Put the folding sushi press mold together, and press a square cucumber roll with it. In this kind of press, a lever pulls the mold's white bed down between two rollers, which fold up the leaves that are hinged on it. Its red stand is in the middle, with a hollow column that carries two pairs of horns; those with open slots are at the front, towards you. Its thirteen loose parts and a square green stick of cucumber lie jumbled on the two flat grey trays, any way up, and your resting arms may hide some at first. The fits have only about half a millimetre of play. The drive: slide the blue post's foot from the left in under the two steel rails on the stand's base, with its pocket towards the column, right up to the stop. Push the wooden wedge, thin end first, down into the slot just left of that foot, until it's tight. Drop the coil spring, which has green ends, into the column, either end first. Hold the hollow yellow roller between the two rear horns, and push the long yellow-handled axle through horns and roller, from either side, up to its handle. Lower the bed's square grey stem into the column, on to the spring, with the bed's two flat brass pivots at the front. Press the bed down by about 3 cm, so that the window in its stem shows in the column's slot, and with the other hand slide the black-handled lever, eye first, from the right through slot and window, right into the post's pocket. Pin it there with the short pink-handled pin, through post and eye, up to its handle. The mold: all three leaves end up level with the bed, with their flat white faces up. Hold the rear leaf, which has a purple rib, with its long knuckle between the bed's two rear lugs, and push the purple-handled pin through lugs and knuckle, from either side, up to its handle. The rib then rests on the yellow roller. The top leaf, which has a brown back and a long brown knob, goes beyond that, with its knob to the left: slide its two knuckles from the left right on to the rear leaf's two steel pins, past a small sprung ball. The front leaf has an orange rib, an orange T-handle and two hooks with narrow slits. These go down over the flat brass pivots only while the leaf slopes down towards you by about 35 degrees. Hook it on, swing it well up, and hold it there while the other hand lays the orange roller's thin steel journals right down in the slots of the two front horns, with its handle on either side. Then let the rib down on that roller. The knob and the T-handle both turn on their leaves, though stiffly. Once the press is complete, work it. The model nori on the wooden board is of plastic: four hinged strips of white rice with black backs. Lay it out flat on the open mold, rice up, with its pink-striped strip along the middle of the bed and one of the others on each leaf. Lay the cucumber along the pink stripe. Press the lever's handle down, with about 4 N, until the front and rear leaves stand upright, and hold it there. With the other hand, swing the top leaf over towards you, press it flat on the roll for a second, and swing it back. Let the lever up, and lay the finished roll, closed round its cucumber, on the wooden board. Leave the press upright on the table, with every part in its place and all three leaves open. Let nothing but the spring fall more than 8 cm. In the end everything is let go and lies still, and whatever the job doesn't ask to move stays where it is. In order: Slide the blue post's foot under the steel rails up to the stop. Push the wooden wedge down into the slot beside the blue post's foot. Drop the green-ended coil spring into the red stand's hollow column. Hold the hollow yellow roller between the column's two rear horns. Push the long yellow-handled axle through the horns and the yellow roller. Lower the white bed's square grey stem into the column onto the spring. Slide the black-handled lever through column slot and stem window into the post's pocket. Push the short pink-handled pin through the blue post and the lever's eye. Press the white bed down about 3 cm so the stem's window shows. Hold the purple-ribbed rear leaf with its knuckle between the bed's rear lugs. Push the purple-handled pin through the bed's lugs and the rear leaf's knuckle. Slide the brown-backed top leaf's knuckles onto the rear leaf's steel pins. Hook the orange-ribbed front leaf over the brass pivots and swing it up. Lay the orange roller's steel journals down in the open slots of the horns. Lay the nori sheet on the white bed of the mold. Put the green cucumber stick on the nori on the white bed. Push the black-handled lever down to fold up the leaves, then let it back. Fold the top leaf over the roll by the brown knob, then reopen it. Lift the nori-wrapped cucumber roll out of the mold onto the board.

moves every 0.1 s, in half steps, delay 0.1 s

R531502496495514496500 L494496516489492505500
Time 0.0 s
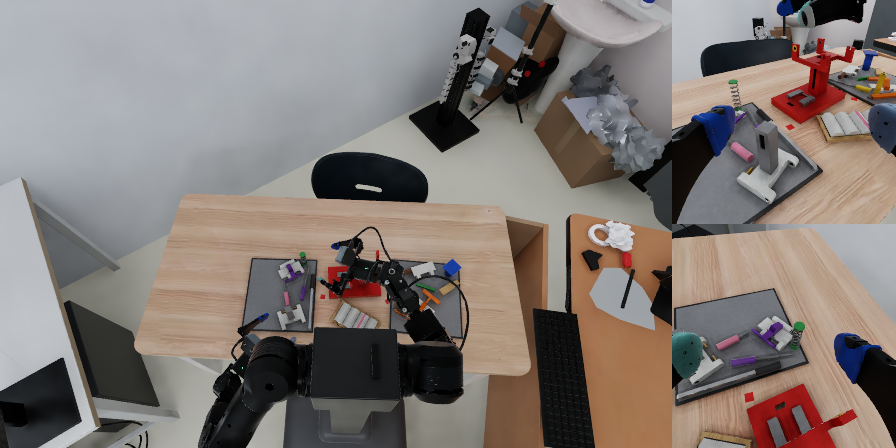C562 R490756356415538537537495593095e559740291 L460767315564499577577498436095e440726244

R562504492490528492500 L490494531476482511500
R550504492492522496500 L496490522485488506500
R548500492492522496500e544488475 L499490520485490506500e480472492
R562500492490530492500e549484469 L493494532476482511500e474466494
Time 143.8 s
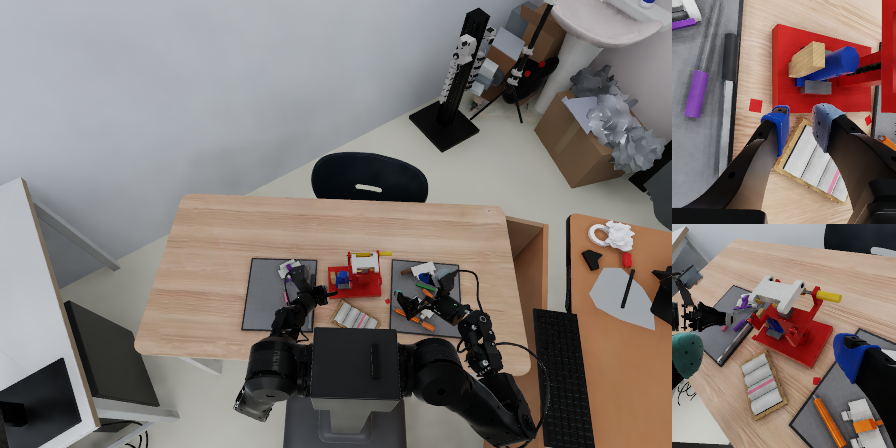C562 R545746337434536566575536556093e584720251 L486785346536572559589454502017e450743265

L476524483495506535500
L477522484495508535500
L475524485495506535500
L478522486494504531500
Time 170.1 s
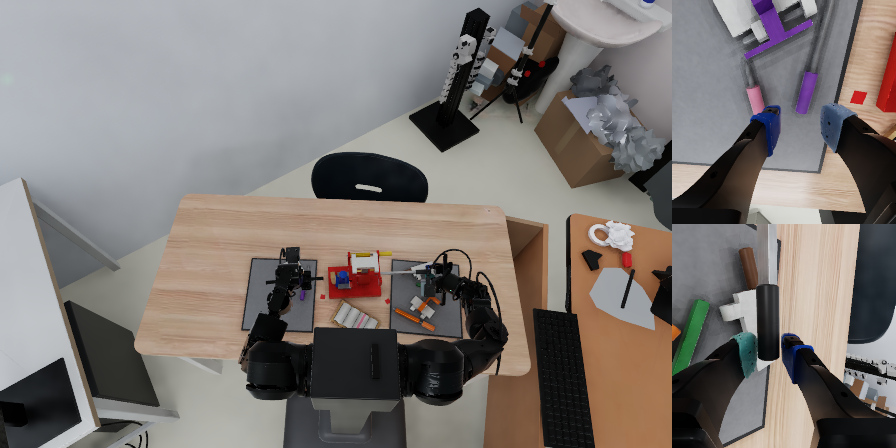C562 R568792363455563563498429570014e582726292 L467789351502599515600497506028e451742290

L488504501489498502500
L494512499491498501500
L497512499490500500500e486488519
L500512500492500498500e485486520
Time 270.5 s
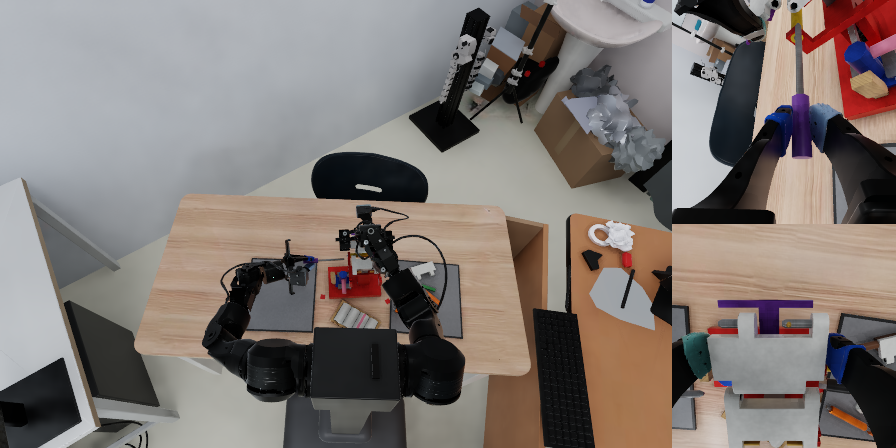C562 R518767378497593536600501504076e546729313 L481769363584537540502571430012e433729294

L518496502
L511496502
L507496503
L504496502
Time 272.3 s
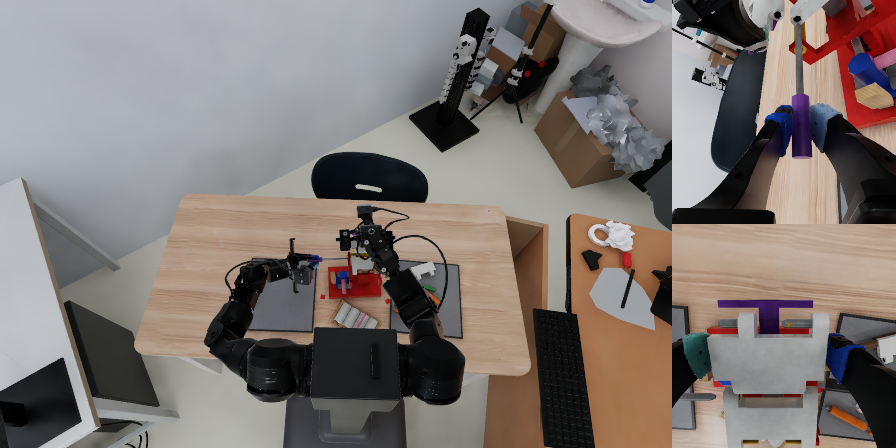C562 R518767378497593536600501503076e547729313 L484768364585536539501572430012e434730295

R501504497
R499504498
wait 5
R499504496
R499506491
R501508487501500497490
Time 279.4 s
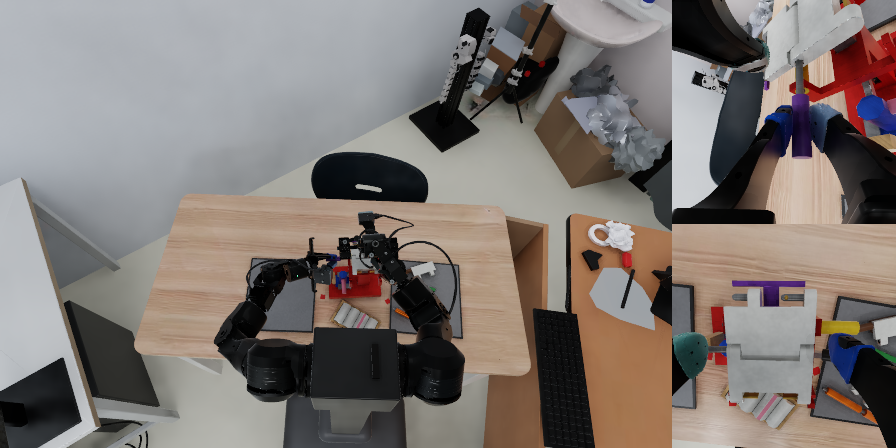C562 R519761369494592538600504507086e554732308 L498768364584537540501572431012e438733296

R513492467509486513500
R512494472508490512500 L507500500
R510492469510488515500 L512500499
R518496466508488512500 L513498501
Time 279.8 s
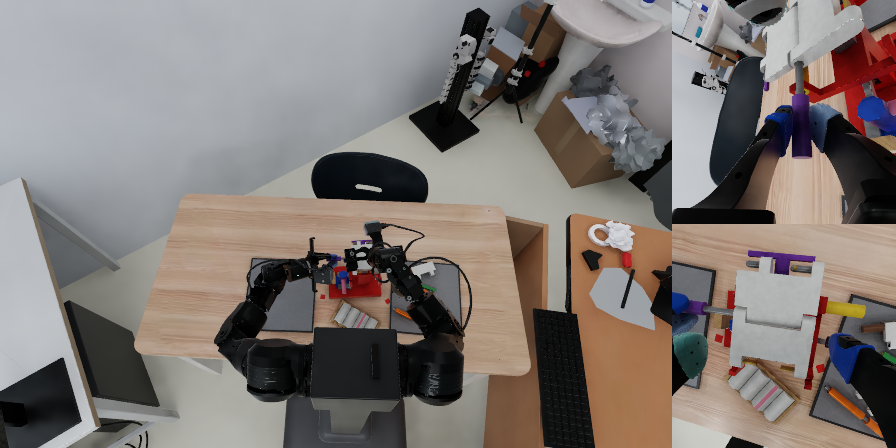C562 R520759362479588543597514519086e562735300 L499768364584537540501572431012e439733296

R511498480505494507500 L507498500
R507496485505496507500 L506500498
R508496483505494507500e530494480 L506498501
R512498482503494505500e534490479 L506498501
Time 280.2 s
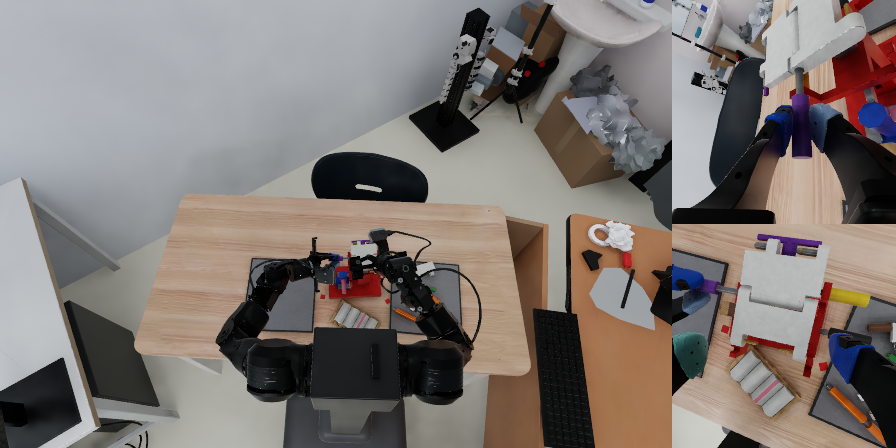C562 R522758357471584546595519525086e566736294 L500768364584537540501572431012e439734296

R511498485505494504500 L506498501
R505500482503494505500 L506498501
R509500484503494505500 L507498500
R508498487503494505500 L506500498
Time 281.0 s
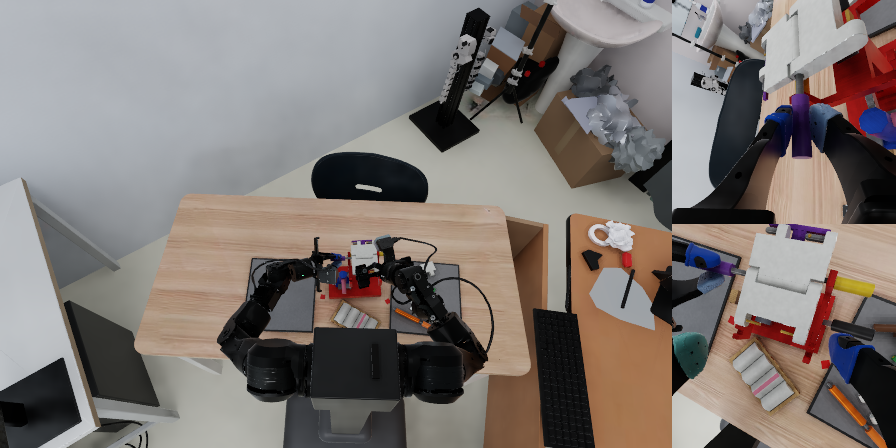C562 R523757353463580547592523532086e572735288 L501768364584537540501572431012e440734296

hold
hold
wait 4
L503500501501500497490
L506502501499500496490
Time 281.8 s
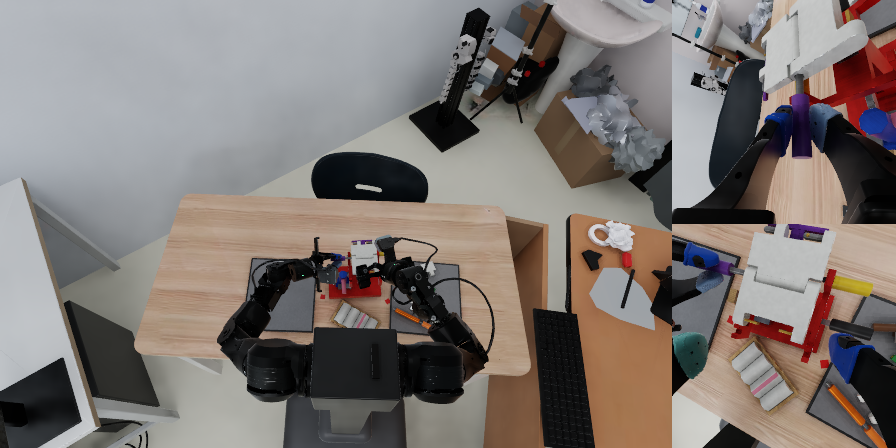C562 R523757353463580547592523532086e573735288 L501768364584537540501572431012e440734296

L510500500
L513500498
L511502498
L509502499
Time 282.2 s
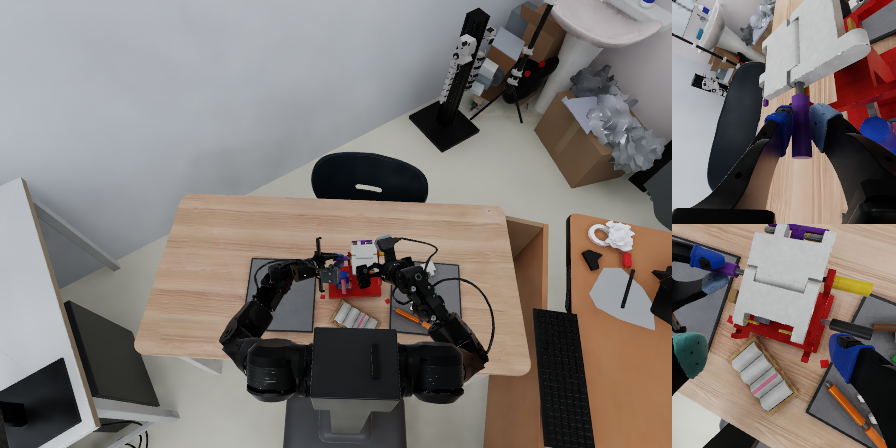C562 R524757353463580547592523532086e573735287 L503768364584536540502572431012e441735297

L509500499
L504500499
hold
hold
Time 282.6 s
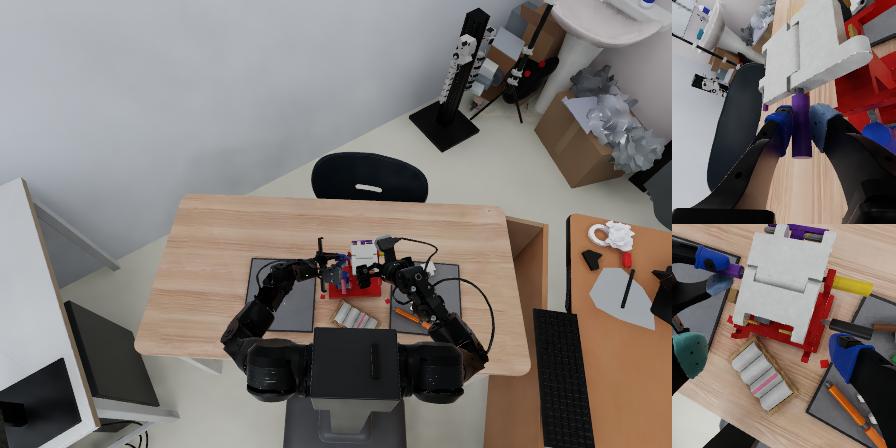C562 R524757353463580547592523532086e573735287 L504768364584536540502572431012e442735297

hold
L505502497498502501490
L509504496498500504490
L515504497
L514500500
L510500500
L504500499
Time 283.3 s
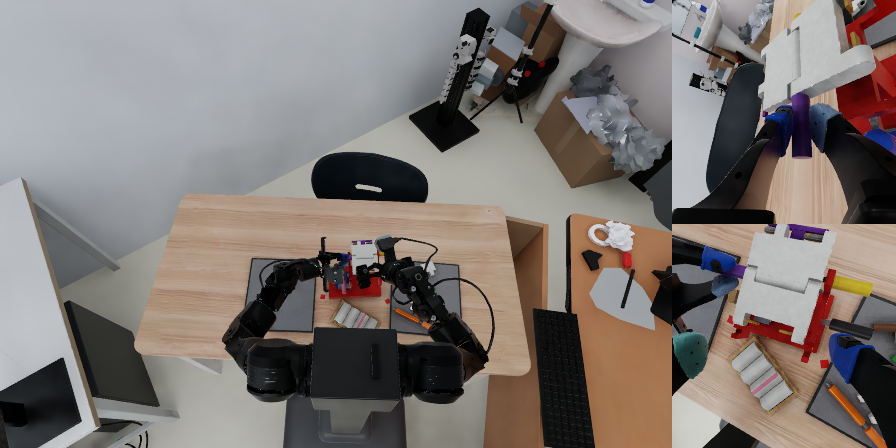C562 R524757353463580547592523532086e573735287 L506768365584537540502572430012e442735297

L504500499
L506502498
L506502498
L506502498
L506500498
L505502497
L505500497
L504500499
L504498499
L504500499
L504500499
L503502498
L502502499
L502502499500502500514
L503502498500502500512
L502500499500500500509
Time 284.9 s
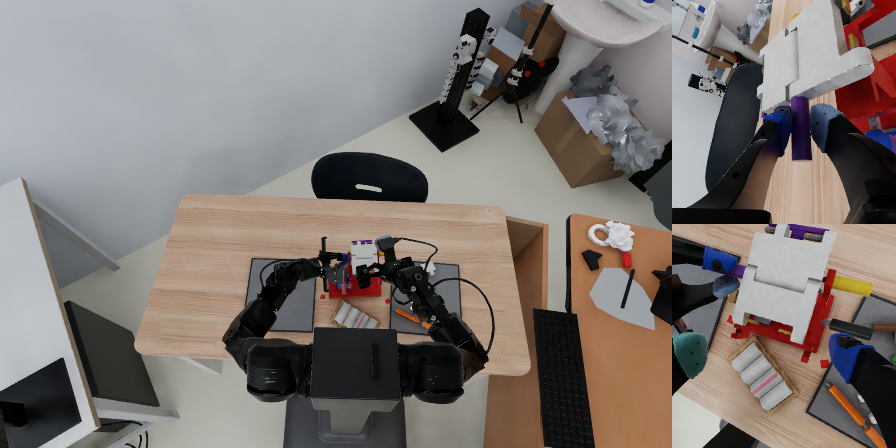C562 R524757353463580547592523532086e573735287 L507769364584537539500571430019e442735297

L488498508
L488498508
L490498507
L493496507
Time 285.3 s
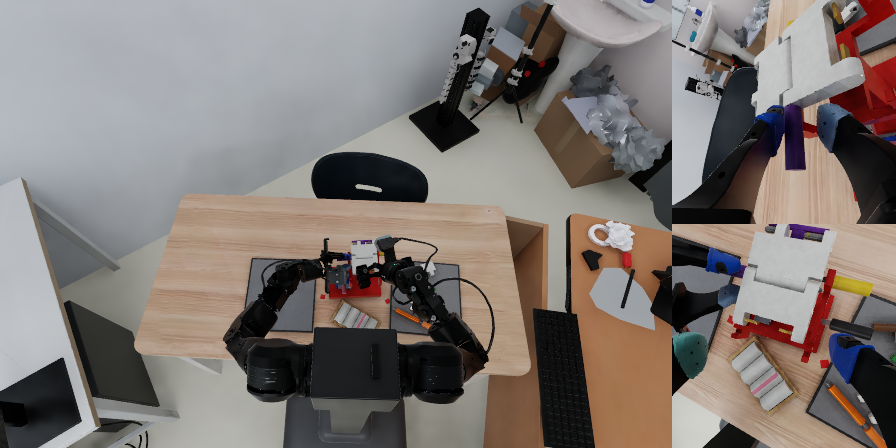C562 R524757353463580547592523532086e573735287 L508769363584538538500571430023e443735297

L496498505
hold
hold
R527512504498500497500 L485494496
R555524506495502493500 L473490492
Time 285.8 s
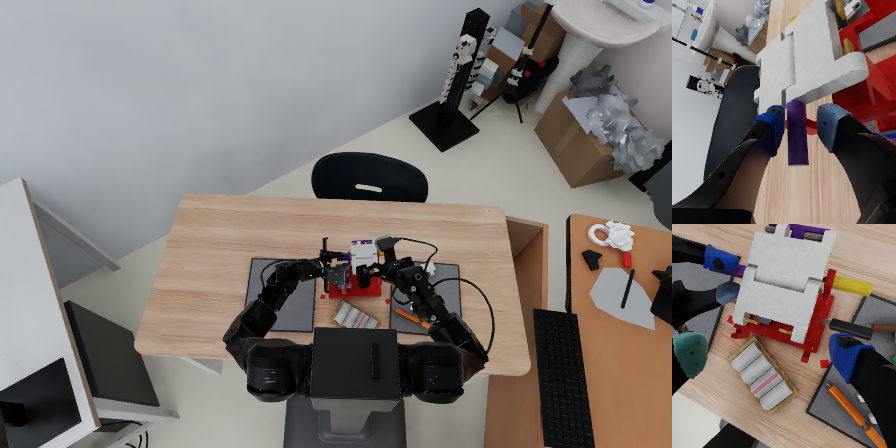C562 R524757353463580547592523533086e573735287 L507768364584538539500572430023e442735297

R573534508493504490500 L468488488
R547522504494502495500 L484494487
R548522506495502496500 L485496481494502492500
R556526508495500493500 L480496470488504486500
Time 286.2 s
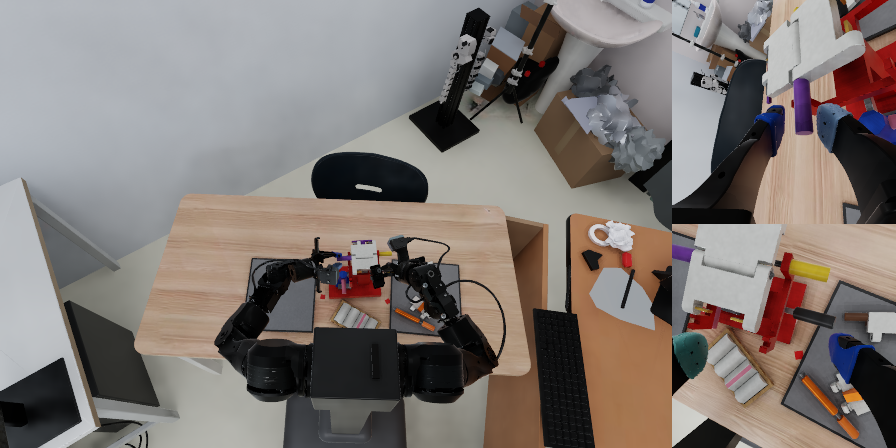C562 R534762354467583544593520532086e577733285 L501766363584537540501572431023e438733295

R573534508493502490500 L470498467487502487500
R568532511493502493505 L477500467484504484500
R569534513493502490505 L484506465482506481500
R568532514493502490500 L481512469482504481500
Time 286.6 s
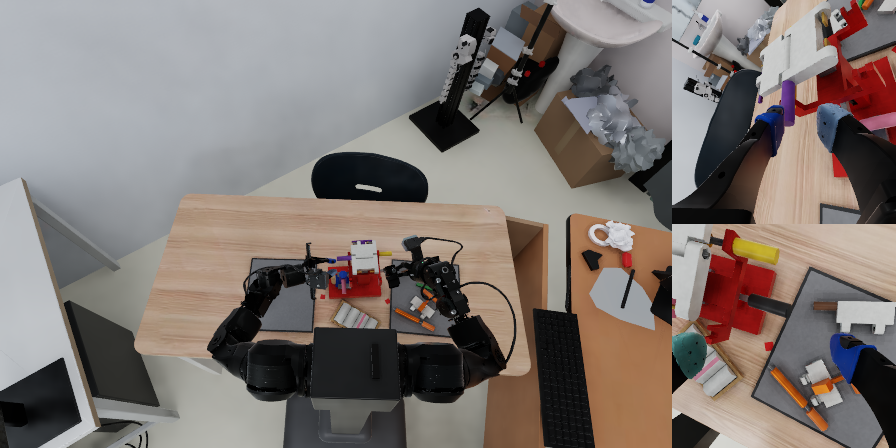C562 R547768355471587540593517532090e580730284 L497765357589531534506565424023e435732292

R565534516493502490500 L480514467480504482500
R563542518492502488500 L484512465479504480500
R557546517492502488500 L484512465480504482500
R546552517491502487500 L485514464480504482500
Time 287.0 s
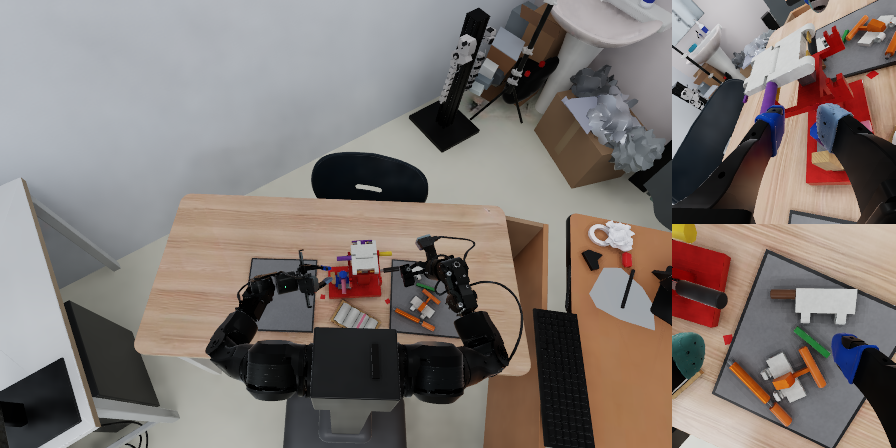C562 R560776358478590536595511530091e581729287 L494766351594521528512555417023e434732290

R535556520488500486500 L485510467480504482500
R524550517488498489500 L485510471483504485500
R520536515492500491500 L489510481488504489500
R511532512495502493500 L495508489494502495500
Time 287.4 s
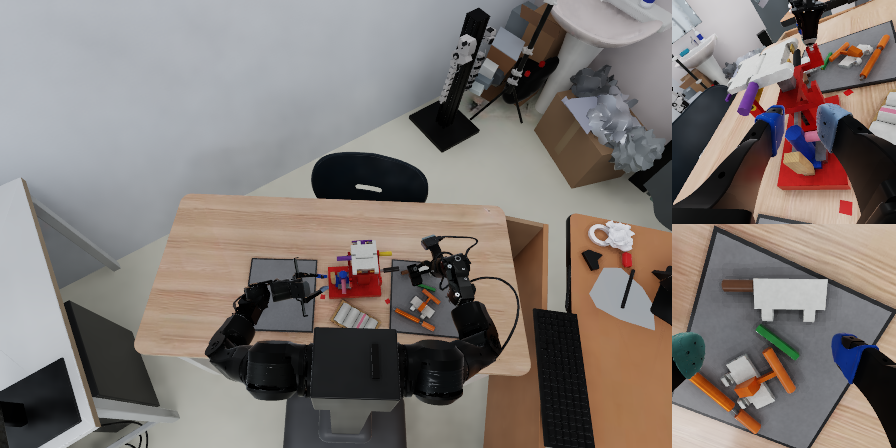C562 R568785361486594530595505529091e578729292 L491767346596513523515544411023e434733289

R501530512497500495500 L499506496e495492506
R497528509 L502502496e493492507
R498520511498498497500
R500516507
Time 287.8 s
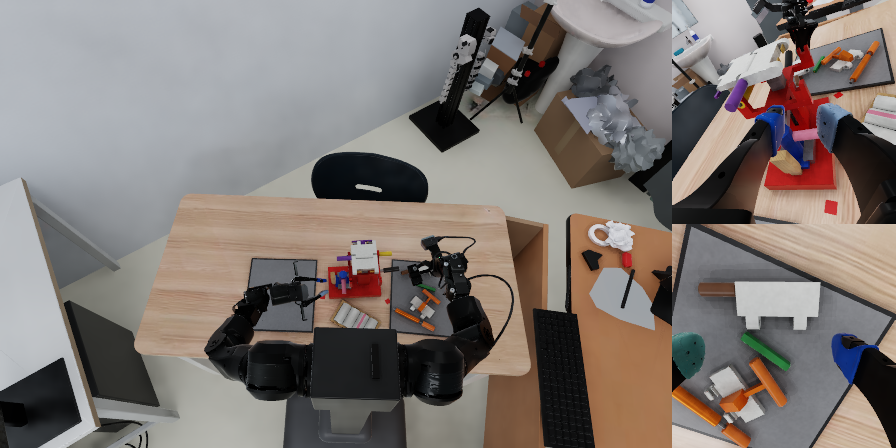C562 R569791363489595528596502529091e575730296 L491768344597512522515541410023e434732289

R496514508498500497500
R497514507
R496514508
R498514508498498497500
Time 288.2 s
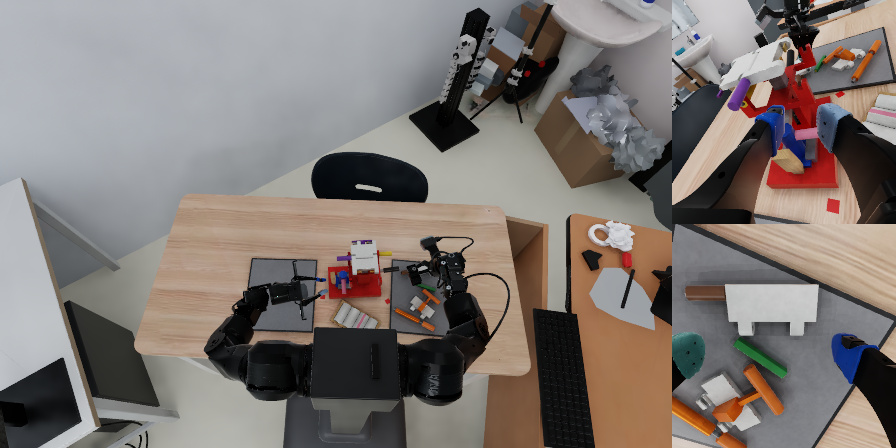C562 R570794364491596527596501528091e573730298 L491768344597512522516541410023e433732290

R496508505
R493500505
R495498503
R495498503
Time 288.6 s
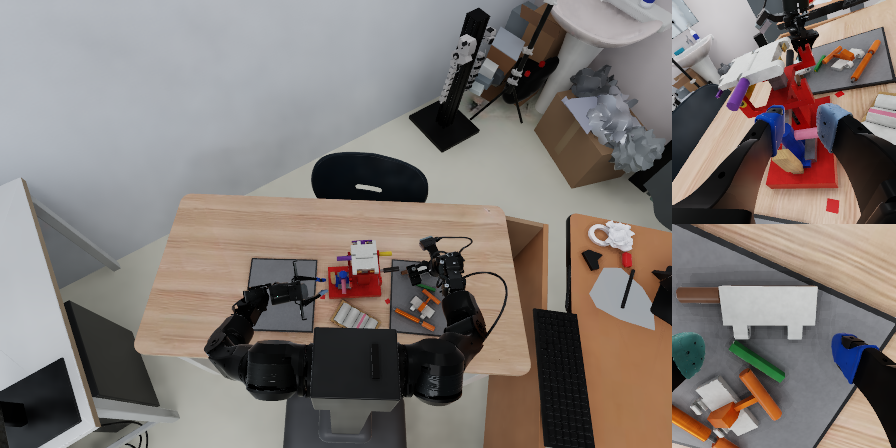C562 R570796364492596526596500529091e572730300 L491768344597512522515541410023e433732290

R495498503
R495500503
R497500502
R497500502
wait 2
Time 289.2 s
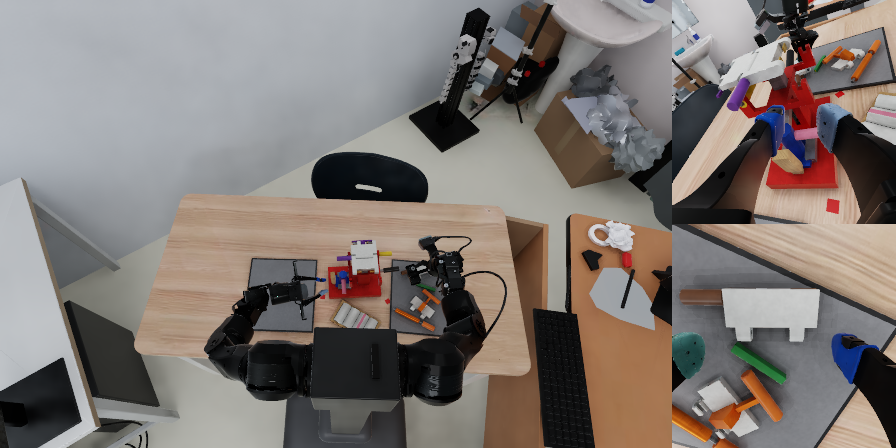C562 R569796365492596526596500529091e572730301 L491768344597512522515541410023e433732290

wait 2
R499518506
R497536509502500499500
R496538505
R499532503
R502522503
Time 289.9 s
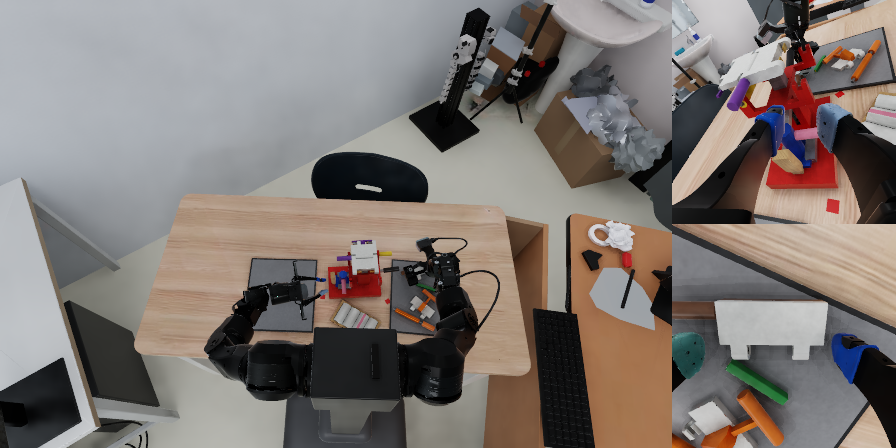C562 R569801366492596527595499530091e568729304 L491768344597512522515541410023e433732290

R499518503
R500510500500500500460
R502502499500502500460
R502500499500500500460
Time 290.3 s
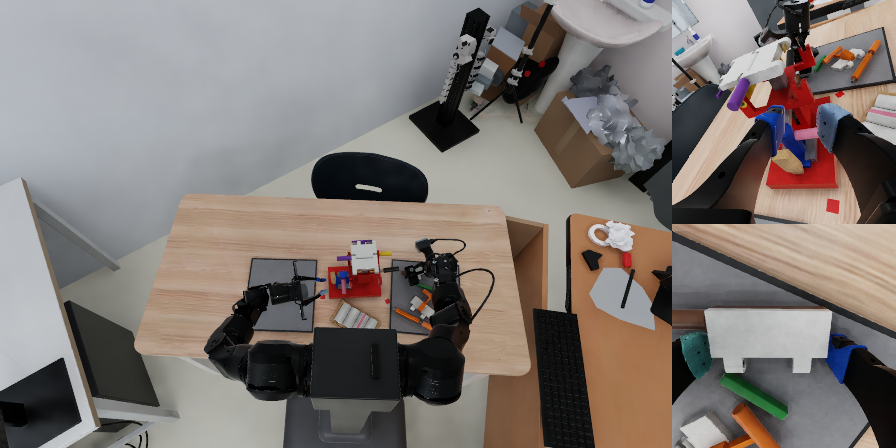C562 R568804367493596527596499529077e565729308 L491768344597512522515541410023e433732290

R500500500501500502460
R502500499501500502460
R503500501500500500460
R504486499
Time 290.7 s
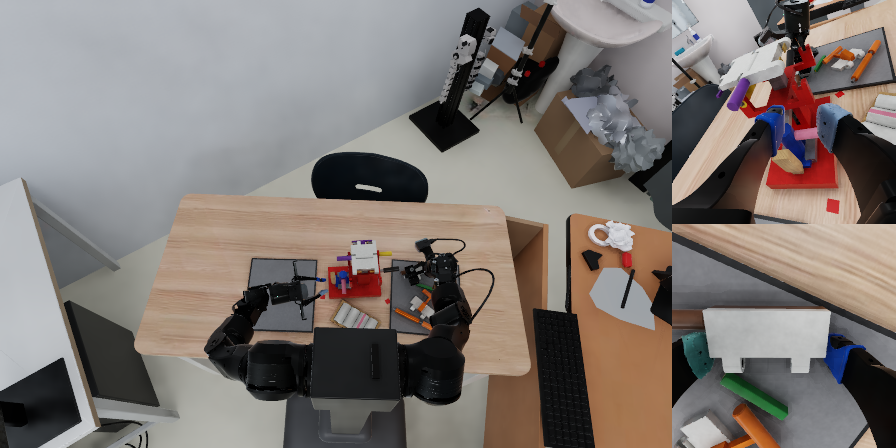C562 R568804367492596527596499530076e565729307 L491768344597512522515541410023e433732290

R503474498498504501490
R504452502
R499438503
R499456506
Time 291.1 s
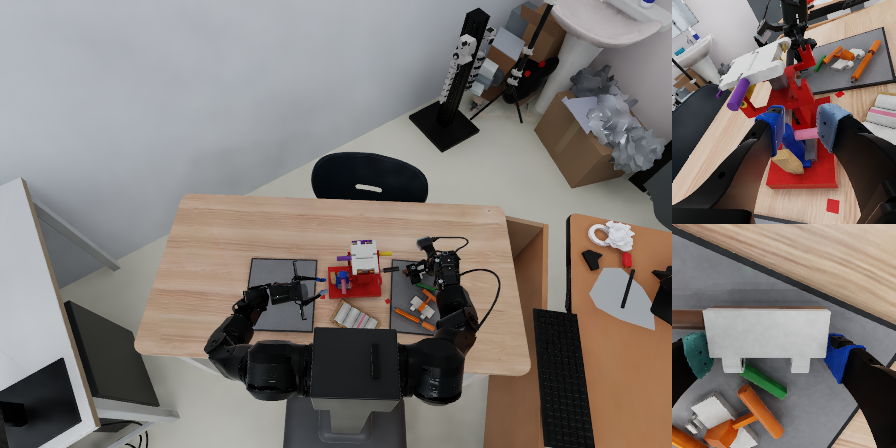C562 R569798366493597524596500528076e569729304 L491768344597512522515541410023e433732290

R497482507
hold
hold
hold
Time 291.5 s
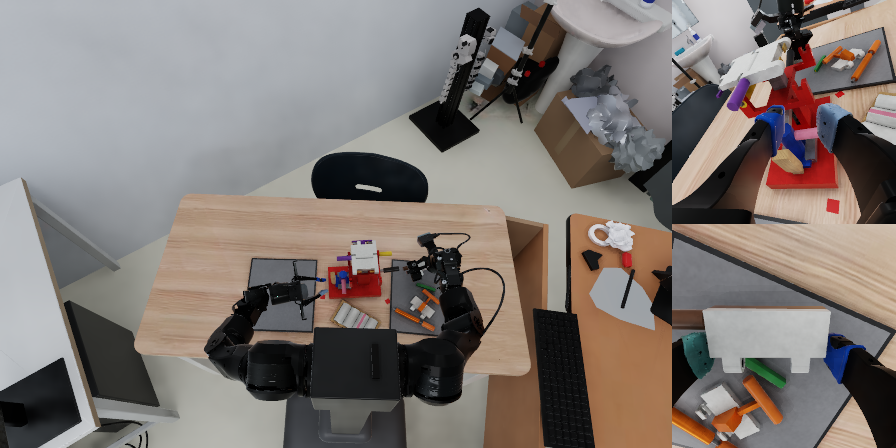C562 R569794367493596526596499529076e571729301 L491768344597512522515541410023e433732289

hold
R488492482504502502490 L503498498506496505500
R474488462505504504490 L505498497514494510500
R468486449504502502490 L505494489517496508500
R465484452504502502490 L505498487516496509500
R460480452507504503490 L507500485518494512500
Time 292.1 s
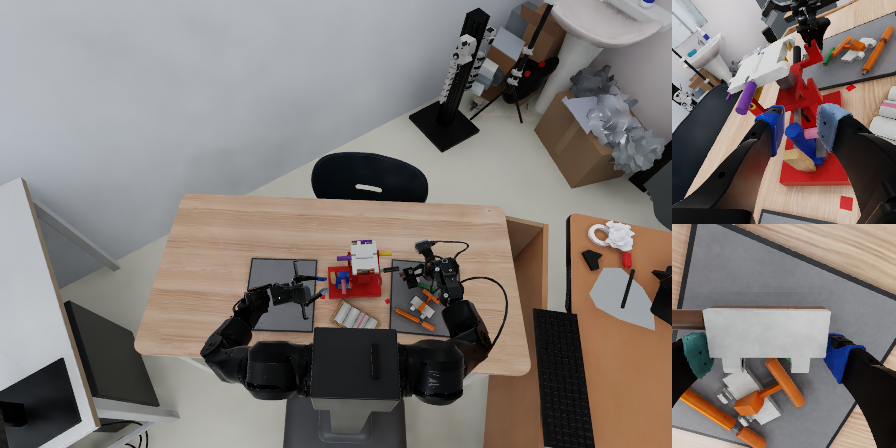C562 R564792359492596528597500525076e575732292 L491767344595515527516551415023e432731287

R457478447508504504490 L510502483518494512500
R453478442508504504490 L511502480518496512500
R468486461 L507500485512498507500
R465484463505502504490 L507500485512496507500
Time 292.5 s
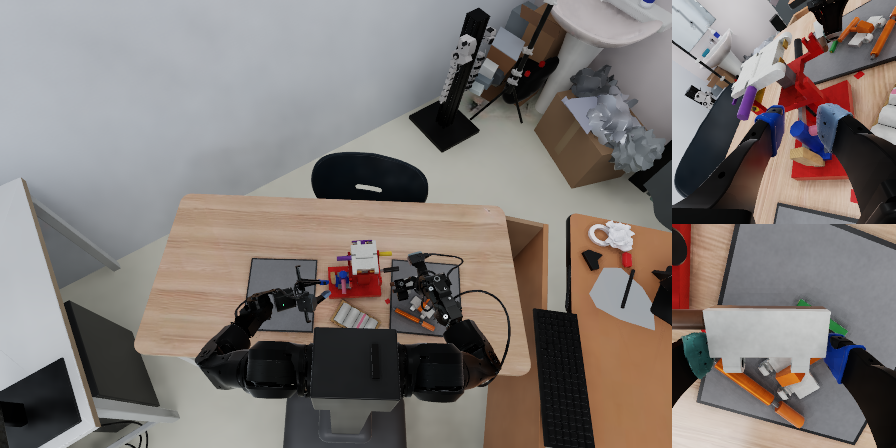C562 R556789349491594533598502522076e578733281 L493767342592519533515562423023e430730283

R460476459508506504490 L507502485515494511500
R450474452508506504490 L511502480518494512500
R464482469507502503490 L507498485512496507500
R465482478507502503490 L507500485509498506500
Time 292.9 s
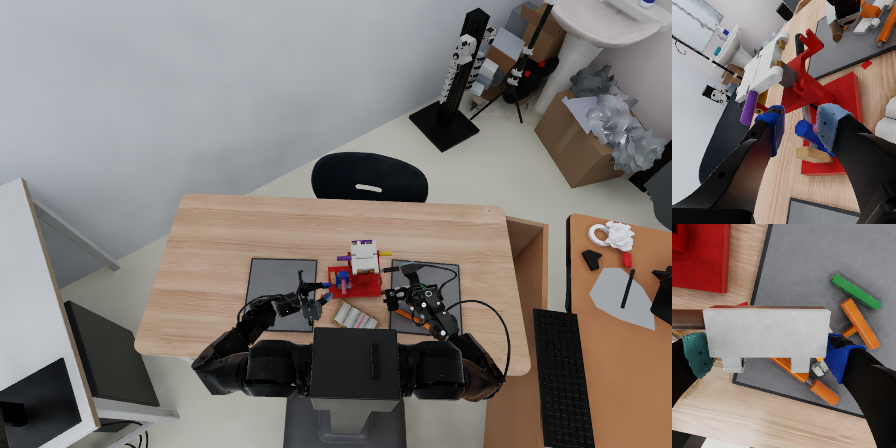C562 R548785341490592537598504517076e578733275 L494767340589521540514572431023e428729279

R458480478507506503490 L507500488513496508500
R443476473507504507490 L509502484514496510500
R436478471508504509490 L509502484514494510500
R434474477508506509490 L509500484516494509500
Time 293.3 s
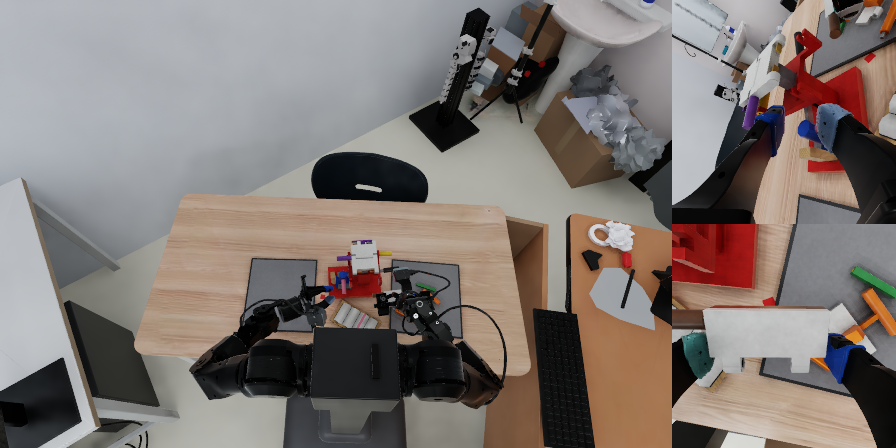C562 R541780337490590542599505513076e577734271 L496768338587522545511579439023e428729277

R427468482508508509490 L511502480517496510500
R427466489510508508490e440532483 L511502480515496511500
R447476493507502507490e444528478 L509502484510496508500
R474492494502500506490 L513500479516494509500
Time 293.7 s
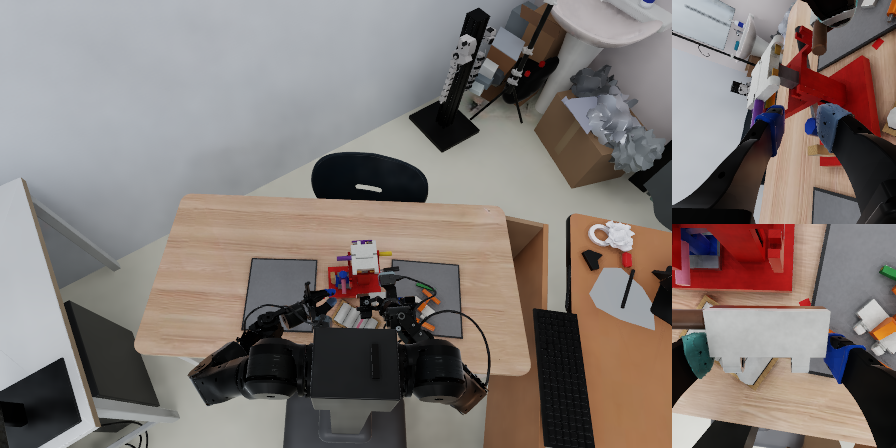C562 R528775334489587548599508508076e570738269 L497768336583523551507586449023e428728274

L516502477525492515500
L521502471526492516500
Re469510480 L521498474527490515500
Re461512475 L521498474527490515500
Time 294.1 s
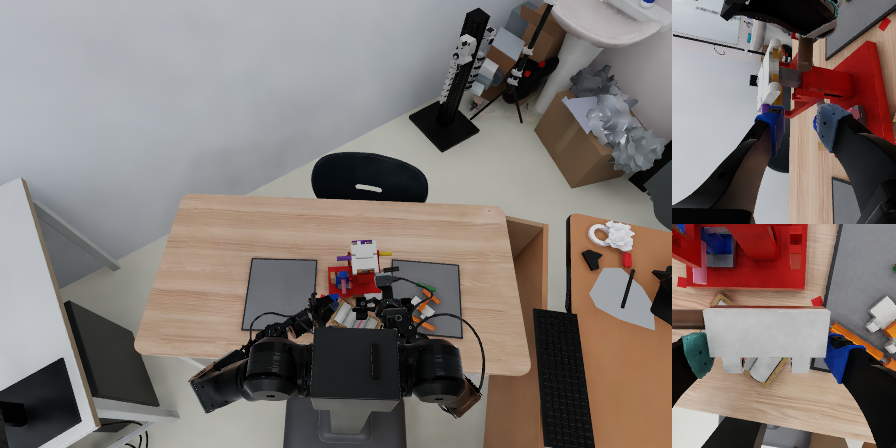C562 R527774334489586549599509508076e567740267 L499768333576522561499594467023e428729270

R496500498 L521500474527490515500
L514500481515494507500
L513502494504498502500
Re469506483 L512502507504498502500
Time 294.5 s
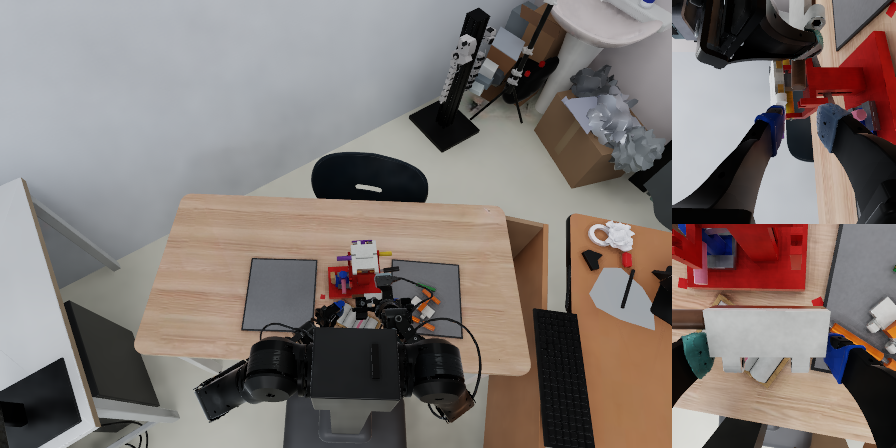C562 R526774333488587549599509507076e563741264 L502768330571519568492598481023e431731266

Re468508481 L515504507505498504500
L512506507503498505500
L513504508505498504500
L511504509505498504500
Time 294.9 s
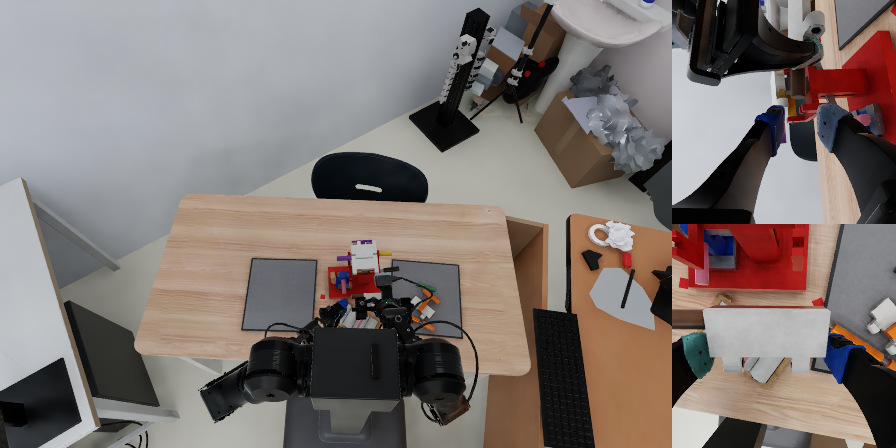C562 R526774334488586549599509508076e560742263 L505769331570518569490598484023e433733266

L509504506
Re482502491 L504502502
Re484502491
hold
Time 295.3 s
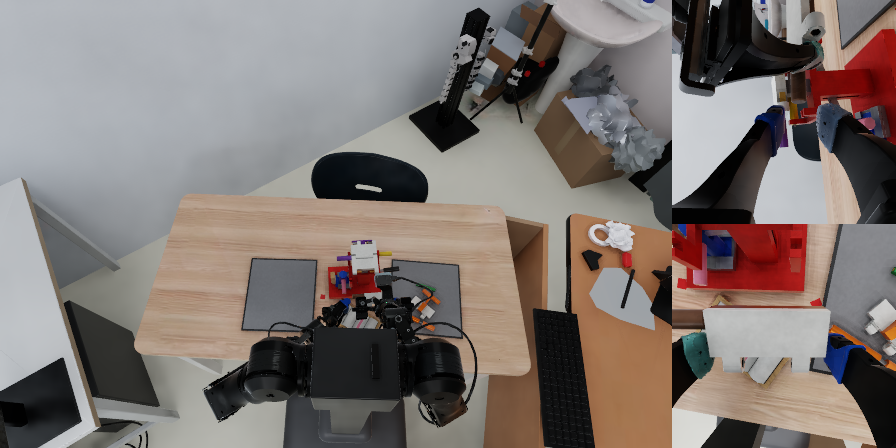C562 R527774334488586549599509508076e558742262 L506769332569518570489598485023e435734267

hold
hold
L510502510
R500502500 L518504516
L520502518502498499500
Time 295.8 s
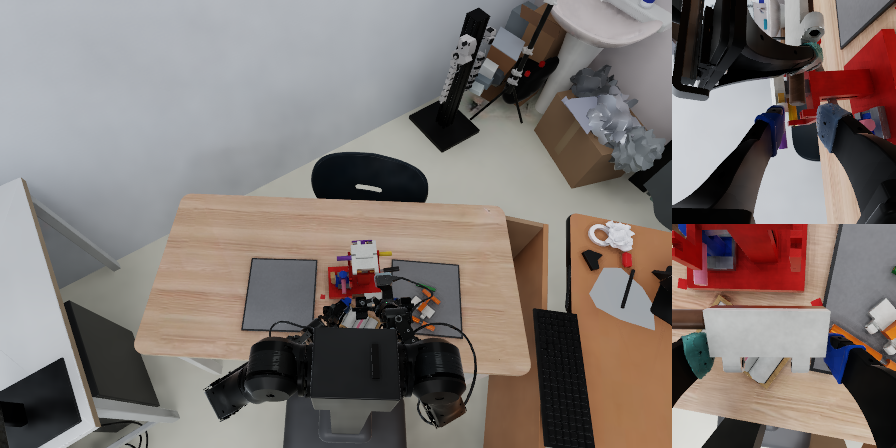C562 R527774334488586549599509508076e558742262 L507769333569518570489598485023e435735267

L510502508
L507504507
L507504510
L510502510
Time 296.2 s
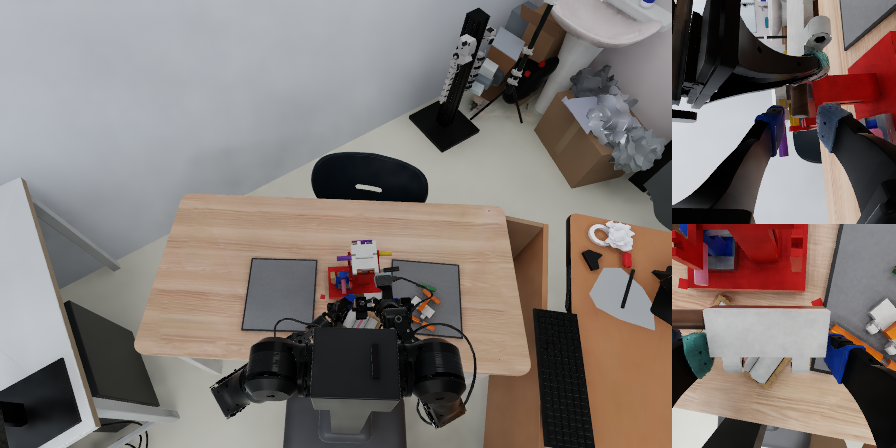C562 R526774334488586549599509508076e558742261 L510770335568518571490598486023e438737268

L507502507e500502517
Re489502495 L509504506e501502519
Re489502495 L508504509
L506504508
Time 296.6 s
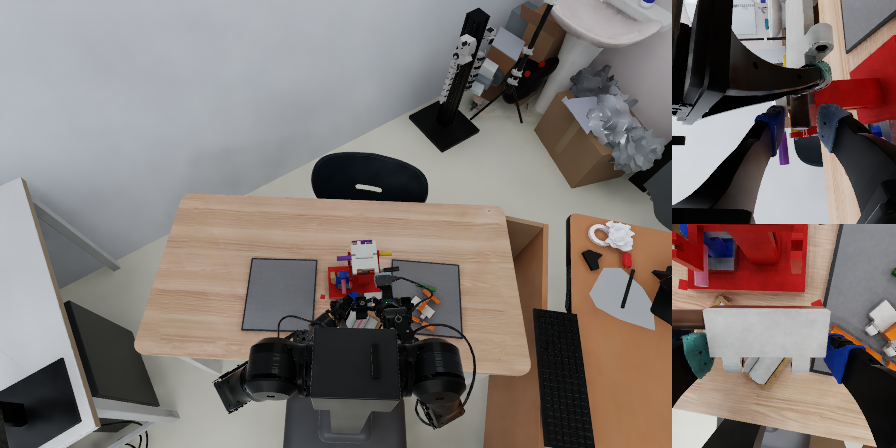C562 R526774334488586550599509508076e557742261 L512770337569518570489598486023e439738271

L502502503500500500476
L500502500500500500476
R500500500500500500514 L500502500498500501488
R500500500500500500509 L500502500498500501488
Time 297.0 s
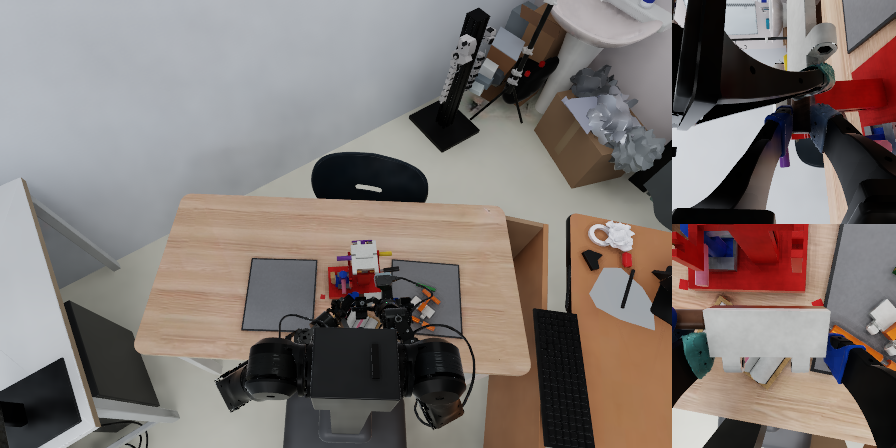C562 R526774334488586549599509508076e556742261 L512770337569517570489598486012e439738272

R500500500500500500507 L500502500500500500488
L498494501
hold
hold
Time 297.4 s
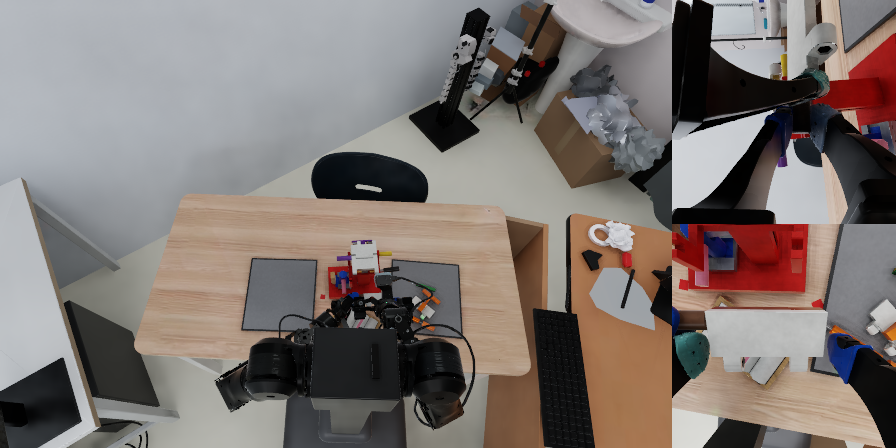C562 R526774334488586549599509508084e556742261 L512771337569518570488598486012e439738272

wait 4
R503486491 L500500500
R506470481
R503446491502498503500
R502432503505496507500
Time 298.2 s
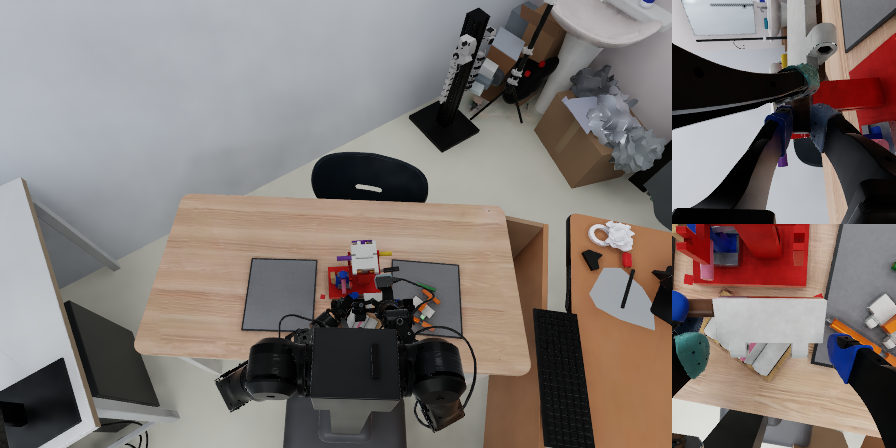C562 R526771331487587548599510508084e557742260 L512771337569518570489598486012e439738272

R495434535508494512500
R492444559510492515500
R494454565510492515500
R493468558506492513510e517500564 L491484516497500499490e485490517
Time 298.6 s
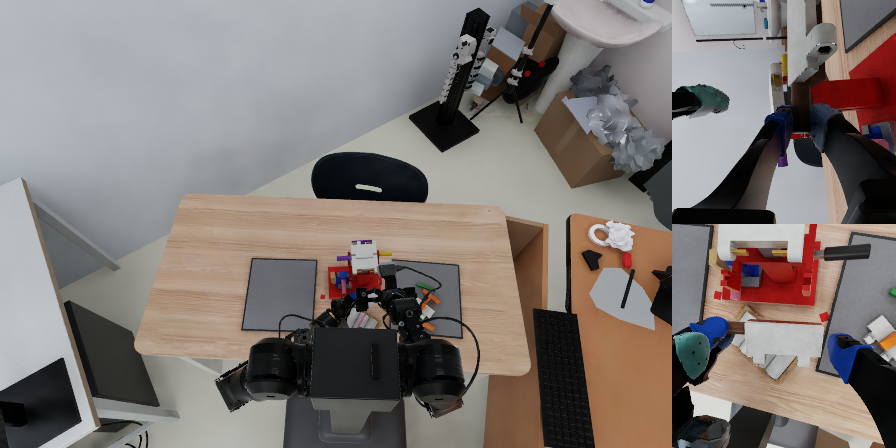C562 R525759337478583550597518513084e557743268 L512771337569518570489598486012e439738272

R493474553505492511510e523494559 L480466531495500496490e477484523
R498478554506494508506 L478452542499502496490
R494478552505494511500 L478450542499502496490
R493482561506492515500 L477462552497500495490
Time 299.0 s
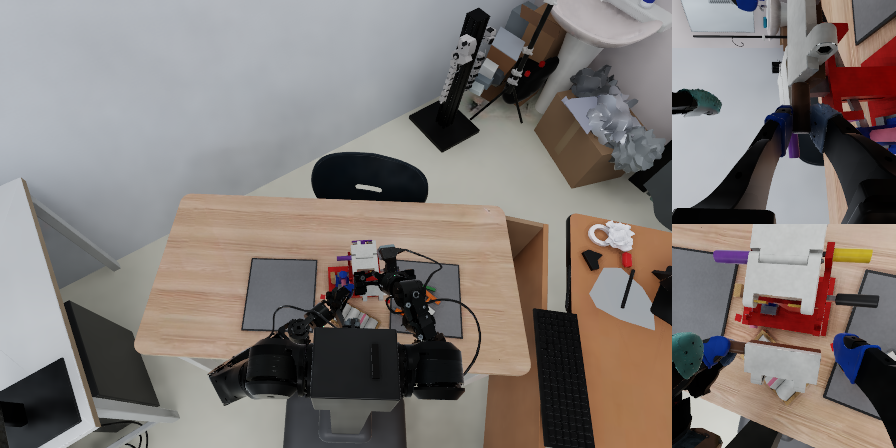C562 R523754347467579551594526520093e559743279 L509765343569519570491598482012e435736276

R490486567507492517500e514486553 L478470563497500495490
R492490571507492517500e517482554 L474476571496500498490
R501496548505494507500 L479486551
R496502547501494509500 L485492552499500498490
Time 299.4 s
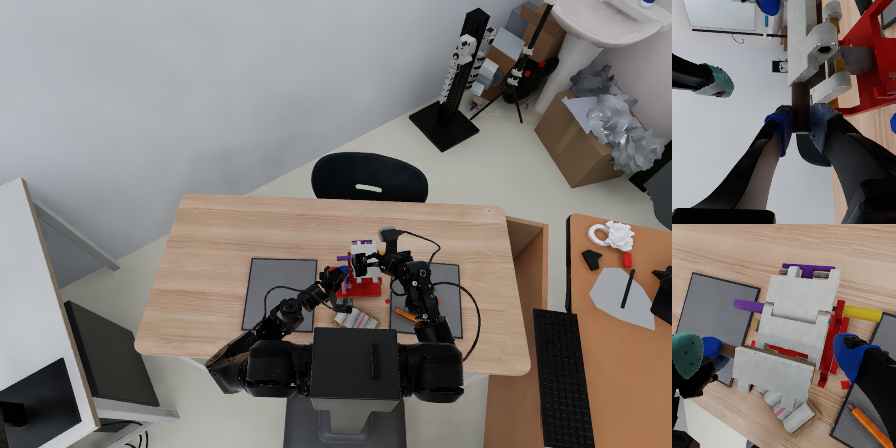C562 R521752359455572552589536527093e560741288 L505759354570519569495598479012e434734282

R489504558505492514500 L488500561495502496490
R490504570505492518500 L481496578495498496490
R496502547502494511500 L487496555
R502500521 L487502552
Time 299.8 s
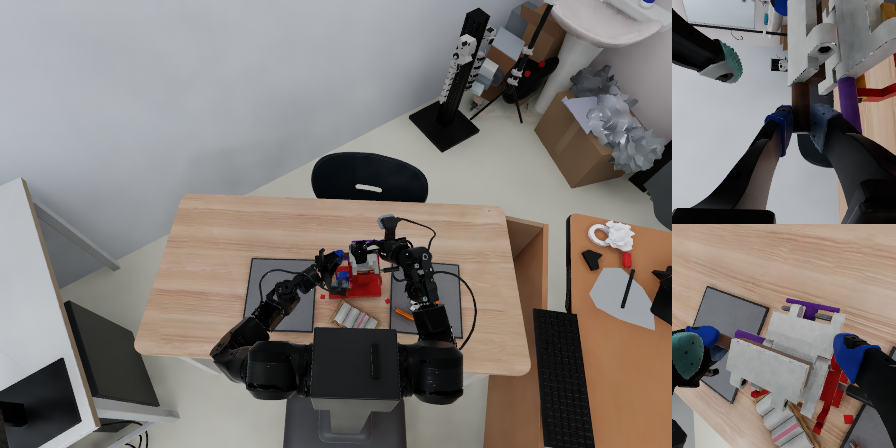C562 R519753370445567551584543533093e558739294 L502759366571519568497597476012e437735289

R499498506 L490506560496500498490
R499498503 L485504571495498496490
R499496503 L489502551
R499496503 L491506543
